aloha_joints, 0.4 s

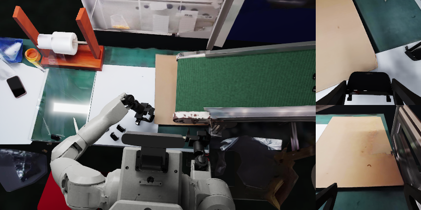R joints 45 -3 -2 132 -5 -20 1, 355 -229 145, 92 4 -39, 3 -100 -4, 89. L joints 19 36 -45 -95 -7 11 73, 440 45 55, -21 -63 -75, -95 32 0, 58. Camera 16 -10 1423, 35 1 -94, 8 -100 2
[0.330, 0.634, -0.777, -1.664, -0.126, 0.188, 1.266, 0.64, 0.792, -0.051, -0.041, 2.303, -0.088, -0.341, 0.025, 0.99]

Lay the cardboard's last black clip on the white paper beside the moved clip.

[0.270, 0.678, -0.770, -1.691, -0.121, 0.157, 1.229, 0.57, 0.795, -0.052, -0.046, 2.301, -0.091, -0.337, 0.028, 0.99]
